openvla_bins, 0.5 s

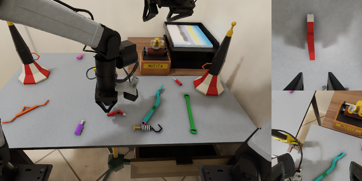R 63 -210 465, -37 21 90, 90 -15 40, 79. L -98 53 566, -8 76 65, 10 65 -75, 30. Camera 465, 3 -75 -66

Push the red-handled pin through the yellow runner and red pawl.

128 128 128 128 128 128 206 128 127 128 128 129 129 80
